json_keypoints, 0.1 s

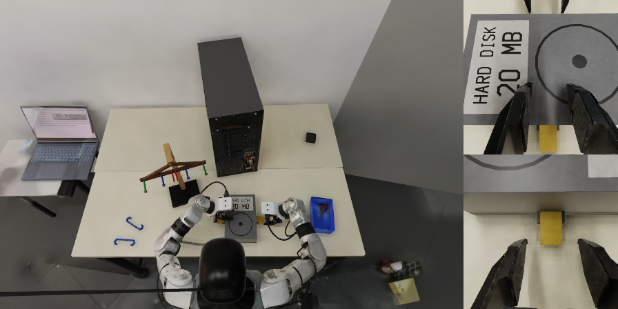R 294 -152 39, 2 58 -81, 100 -2 1, 46. L 296 -10 84, 1 -70 -72, -100 0 -1, 31. Camera -83 -37 1147, 53 2 -85, -1 -100 -3
{"right": {"points": [292.4, -222.3, 136.7, 261.7, -151.7, 39.0, 327.2, -152.8, 39.6]}, "left": {"points": [295.6, 74.0, 169.6, 270.9, -9.9, 83.5, 321.8, -9.9, 83.9]}}

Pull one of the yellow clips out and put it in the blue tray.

{"right": {"points": [291.6, -213.7, 119.8, 261.2, -144.5, 21.1, 325.9, -145.5, 21.7]}, "left": {"points": [294.3, 73.9, 153.4, 270.6, -9.4, 66.7, 320.4, -9.3, 67.2]}}
